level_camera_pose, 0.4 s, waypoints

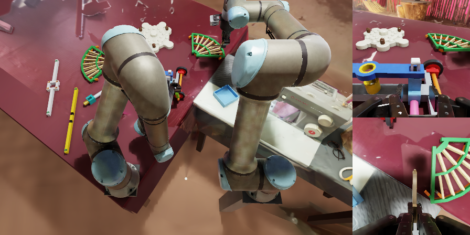R 233 810 854, 1 100 3, 3 -3 100, 6. L -48 890 682, 9 50 86, 99 0 -11, 44. Camera 975, -1 88 47, 100 1 0
R558702463501600503503497600006 L488722420509550586599500489044

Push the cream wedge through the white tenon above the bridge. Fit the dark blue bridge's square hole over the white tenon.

R531702463501600506444495583000
